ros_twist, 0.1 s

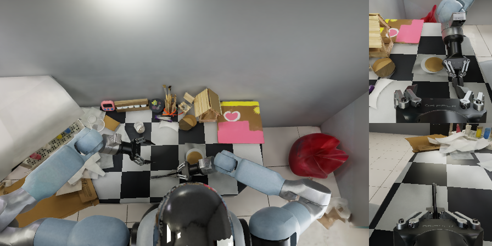R 261 79 10, -8 86 -50, 99 10 2, 7. L 337 136 148, 0 -75 -67, -100 0 0, 79. Camera 47 17 1197, 38 -2 -92, -4 -100 1

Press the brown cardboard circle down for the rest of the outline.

right_twist: {linear: {x: 0.005, y: -0.001, z: 0.006}, angular: {x: 0.00, y: 0.00, z: 0.00}}
right_gripper: {position: 0.021}
left_twist: {linear: {x: 0.000, y: 0.000, z: 0.000}, angular: {x: 0.00, y: 0.00, z: 0.00}}
left_gripper: {position: 0.080}
